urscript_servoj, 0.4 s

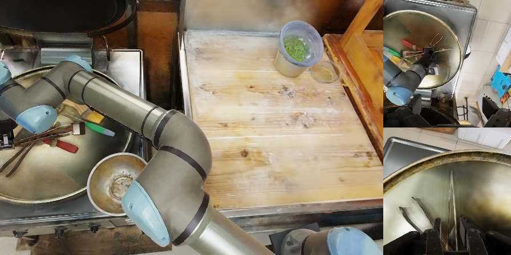R joints 135 -15 23 -110 -75 129, 523 402 56, -5 32 -95, 99 14 0, 30. L joints 73 -127 112 -105 -82 -14, 376 476 493, 50 1 -87, -1 100 0, 87. Camera 79 1 830, 45 -21 -87, -23 -97 12
servoj([2.3559, -0.2620, 0.4057, -1.9113, -1.3142, 2.2563]) # right
rq_move(167) # right
servoj([1.2815, -2.2120, 1.9567, -1.8268, -1.4330, -0.2462]) # left
rq_move(2) # left

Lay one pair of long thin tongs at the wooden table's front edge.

servoj([2.3598, -0.2221, 0.3639, -1.9102, -1.3160, 2.2602]) # right
rq_move(0) # left
